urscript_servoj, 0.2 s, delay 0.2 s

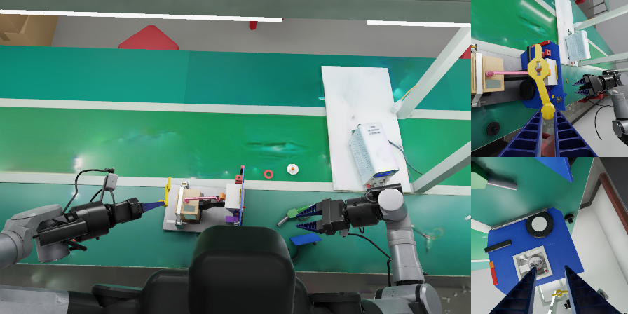R joints -13 -54 3 -82 -113 90 13, 286 -225 170, -6 83 -56, -95 13 28, 35. L joints -15 128 -50 -134 38 -35 -13, 290 198 314, 45 -75 -48, -7 -57 82, 15. Camera 30 -11 1227, 41 0 -91, 3 -100 1
servoj([-0.2307, -0.9408, 0.0594, -1.4347, -1.9732, 1.5778, 0.2229]) # right
rq_move(168) # right
servoj([-0.2540, 2.2261, -0.8720, -2.3309, 0.6619, -0.6071, -0.2342]) # left
rq_move(219) # left

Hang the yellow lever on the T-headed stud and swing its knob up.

servoj([-0.1255, -0.9854, 0.0205, -1.4932, -1.9621, 1.5317, -0.0077]) # right
rq_move(170) # right
servoj([-0.2158, 1.9566, -0.9413, -2.3477, 0.7006, -0.5561, -0.0727]) # left
rq_move(255) # left
